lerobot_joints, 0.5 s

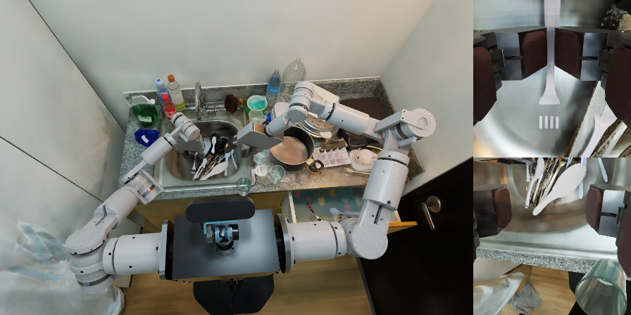R joints 17 63 2 -92 106 70 74, 463 -58 516, 19 45 -87, -11 -87 -47, 81. L joints -137 -97 143 -65 -32 97 -44, 603 181 200, 5 -2 -100, -15 -99 1, 14. Camera -114 -25 1571, 46 -3 -89, -7 -100 0
{"right_j1.pos": 16.7, "right_j2.pos": 62.9, "right_j3.pos": 2.2, "right_j4.pos": -92.3, "right_j5.pos": 105.7, "right_j6.pos": 69.9, "right_j7.pos": 74.3, "right_grip.pos": 80, "left_j1.pos": -137.3, "left_j2.pos": -96.7, "left_j3.pos": 143.1, "left_j4.pos": -64.6, "left_j5.pos": -31.9, "left_j6.pos": 96.6, "left_j7.pos": -43.9, "left_grip.pos": 14}

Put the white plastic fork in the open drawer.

{"right_j1.pos": 16.3, "right_j2.pos": 64.2, "right_j3.pos": 1.2, "right_j4.pos": -94.1, "right_j5.pos": 102.6, "right_j6.pos": 66.0, "right_j7.pos": 78.3, "right_grip.pos": 79, "left_j1.pos": -138.8, "left_j2.pos": -96.2, "left_j3.pos": 142.9, "left_j4.pos": -65.9, "left_j5.pos": -33.3, "left_j6.pos": 99.0, "left_j7.pos": -41.8, "left_grip.pos": 14}
